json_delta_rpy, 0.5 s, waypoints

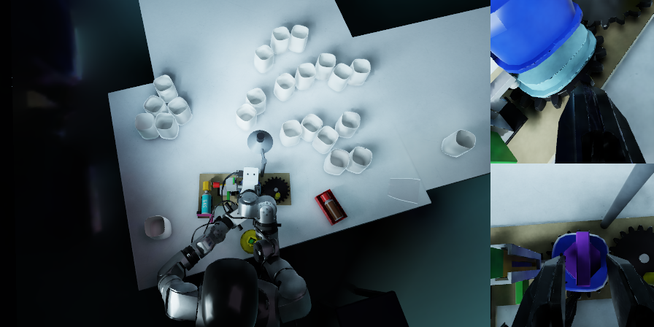R 359 -38 131, 62 -4 -78, -7 -100 0, 30. L 307 -20 19, 67 -60 -44, -74 -60 -30, 0. Camera 77 -22 1150, 33 0 -94, -1 -100 0

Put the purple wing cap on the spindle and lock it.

{"right": {"position": {"x": -2.0, "y": 2.0, "z": 10.0}, "rotation": {"roll": 0.3, "pitch": -3.8, "yaw": 4.8}, "grip": 0.38}, "left": {"position": {"x": -7.9, "y": 12.1, "z": 14.0}, "rotation": {"roll": 0.1, "pitch": -0.1, "yaw": 0.2}}}
